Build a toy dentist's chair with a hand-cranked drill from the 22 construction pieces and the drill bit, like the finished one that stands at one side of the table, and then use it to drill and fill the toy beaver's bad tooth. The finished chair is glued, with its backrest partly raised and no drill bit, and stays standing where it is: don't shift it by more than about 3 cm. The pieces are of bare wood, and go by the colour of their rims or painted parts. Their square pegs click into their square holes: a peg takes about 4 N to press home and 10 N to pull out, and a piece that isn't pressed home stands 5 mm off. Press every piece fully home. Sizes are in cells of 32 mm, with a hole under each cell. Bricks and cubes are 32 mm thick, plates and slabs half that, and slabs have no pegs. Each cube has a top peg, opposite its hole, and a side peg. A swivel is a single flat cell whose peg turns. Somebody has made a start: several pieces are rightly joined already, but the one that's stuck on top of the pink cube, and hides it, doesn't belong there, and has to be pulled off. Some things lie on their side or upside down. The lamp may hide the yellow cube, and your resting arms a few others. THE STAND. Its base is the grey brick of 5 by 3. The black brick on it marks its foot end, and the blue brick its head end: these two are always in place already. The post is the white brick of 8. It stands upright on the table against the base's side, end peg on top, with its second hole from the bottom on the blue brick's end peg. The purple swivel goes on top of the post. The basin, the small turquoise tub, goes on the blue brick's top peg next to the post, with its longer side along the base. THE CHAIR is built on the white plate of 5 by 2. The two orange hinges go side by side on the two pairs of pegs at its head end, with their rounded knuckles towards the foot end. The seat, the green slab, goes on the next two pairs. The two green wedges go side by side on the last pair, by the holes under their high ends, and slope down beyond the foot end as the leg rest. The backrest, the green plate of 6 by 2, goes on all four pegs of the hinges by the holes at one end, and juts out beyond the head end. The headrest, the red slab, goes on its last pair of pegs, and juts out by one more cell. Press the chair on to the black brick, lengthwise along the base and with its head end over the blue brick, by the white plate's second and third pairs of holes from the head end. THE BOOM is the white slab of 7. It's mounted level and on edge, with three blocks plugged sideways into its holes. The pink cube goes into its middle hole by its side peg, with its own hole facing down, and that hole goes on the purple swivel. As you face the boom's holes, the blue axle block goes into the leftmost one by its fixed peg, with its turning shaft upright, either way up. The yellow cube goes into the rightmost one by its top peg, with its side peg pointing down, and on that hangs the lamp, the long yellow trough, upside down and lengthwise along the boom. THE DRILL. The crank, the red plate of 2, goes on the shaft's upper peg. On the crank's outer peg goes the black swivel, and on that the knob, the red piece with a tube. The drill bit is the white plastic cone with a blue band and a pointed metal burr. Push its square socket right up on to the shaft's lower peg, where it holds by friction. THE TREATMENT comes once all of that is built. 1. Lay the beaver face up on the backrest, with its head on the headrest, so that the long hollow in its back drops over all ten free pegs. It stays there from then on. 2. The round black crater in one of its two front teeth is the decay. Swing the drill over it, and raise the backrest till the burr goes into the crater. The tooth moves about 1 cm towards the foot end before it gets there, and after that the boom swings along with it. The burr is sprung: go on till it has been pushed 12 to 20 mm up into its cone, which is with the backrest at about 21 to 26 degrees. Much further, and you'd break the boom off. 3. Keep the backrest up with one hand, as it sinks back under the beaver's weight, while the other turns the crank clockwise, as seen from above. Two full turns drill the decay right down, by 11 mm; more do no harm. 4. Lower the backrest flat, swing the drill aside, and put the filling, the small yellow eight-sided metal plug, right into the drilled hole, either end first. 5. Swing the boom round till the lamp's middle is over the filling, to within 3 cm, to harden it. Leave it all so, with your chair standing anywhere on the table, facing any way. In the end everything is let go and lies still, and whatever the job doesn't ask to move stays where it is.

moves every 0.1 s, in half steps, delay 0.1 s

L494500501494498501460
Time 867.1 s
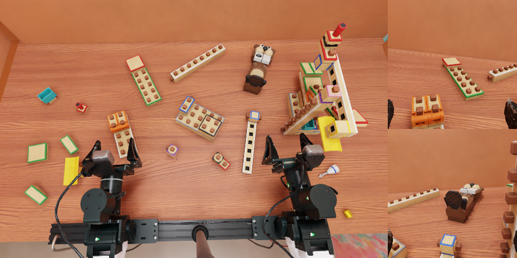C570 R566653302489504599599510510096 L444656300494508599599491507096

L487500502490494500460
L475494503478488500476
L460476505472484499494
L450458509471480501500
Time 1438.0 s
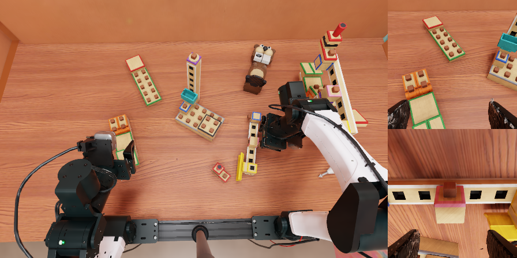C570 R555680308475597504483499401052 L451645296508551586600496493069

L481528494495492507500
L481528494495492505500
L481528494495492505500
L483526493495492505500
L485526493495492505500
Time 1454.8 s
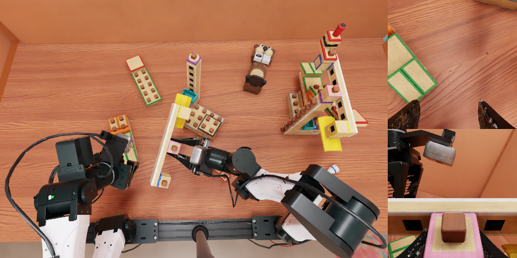C570 R483647295404487523526457586031 L456661285530586541591487462052

R458542539536462480490 L542452506498544467500
R471556537532458480490 L538458513501540462500
R479564535530456481490 L537462521506538456500
R493552515519468487490 L527468521510528467500
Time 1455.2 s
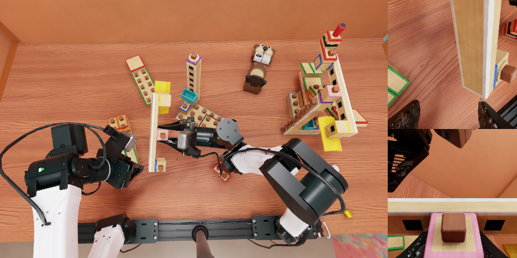C570 R475653306400494505507440580031 L460659282549584523580467449052

R500548508518468491490 L523478529515524464500
R502546513516468493490 L523486531516520458500
R505544519511474494490 L520496534514518450500
R511536508507482495490 L520502532515514444500
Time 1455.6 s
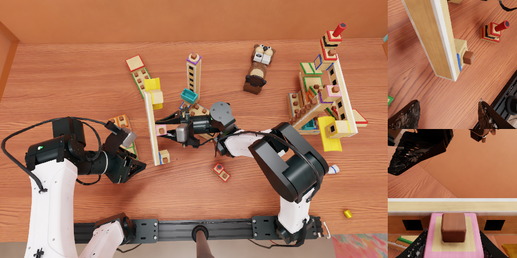C570 R473658311401498489493432573031 L462660285565574515567453443052

R509524494503488496490 L516504532517508442500
R507518493499492496490 L514504531519502441500
R507520495495496495490 L507500536525492442500
R506520499493500495490 L501498539527486444500
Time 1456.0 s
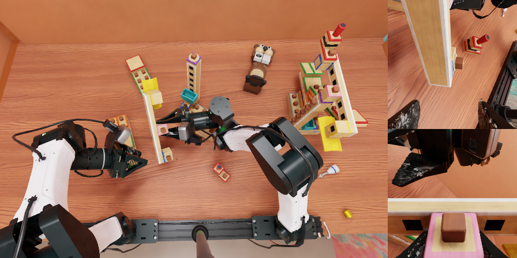C570 R473660311402499482488428568031 L464664288583554513550437441052

R506518501493500497490 L500490533526488460500
R506518501493502497490 L498488532525484466500
R508518501491502496490 L494490529524482470500
R508518501491502496490 L493496529518480471500
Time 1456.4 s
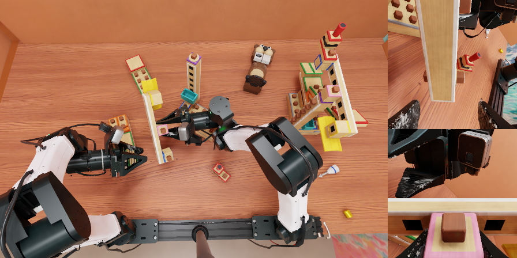C570 R473660311402499482488427568031 L464665291591536521541432439052

R508518501491502494490 L493494527515484476500
R508518501491502494490 L497492526516484481500
R508518501491502496490 L499496526514484482500
R508516501493502497490 L500496524511484484500
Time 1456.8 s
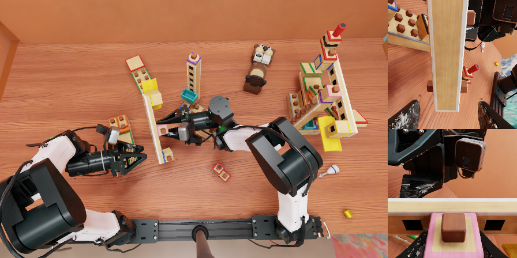C570 R473660311402499482488428568031 L463666293593526527538431438052

R508516501491502496490 L502494521507488487500
R508518501489502494490 L507492518504490489500
R508518501489502494490 L505492515502492490500
R508518501491502496490 L506488509500494490500
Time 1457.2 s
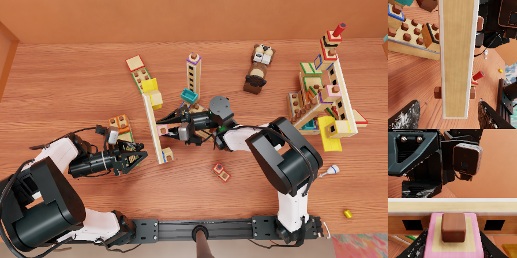C570 R473660311402499482488428568031 L463667295592523532539433437052

R506514501493502497490 L504486509501496492500
R508516501491502496490 L504488509503496493500
R508518501491502496490 L505488507503496493500
R508518501491502496490 L505488507503496493500
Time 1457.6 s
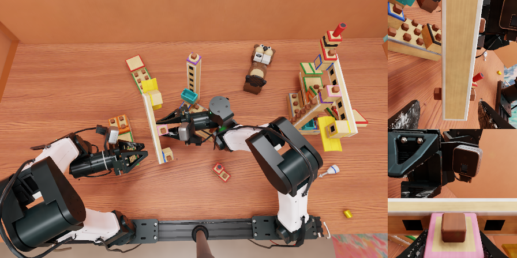C570 R473660311402499482488427567031 L464667296592522532538431438052

R508518501489502494490 L503488507503496494500
R508520501489502494490 L502488509505496495500
R508518501489502494490 L502488509505498495500
R508516501491502496490 L503488507505498495500
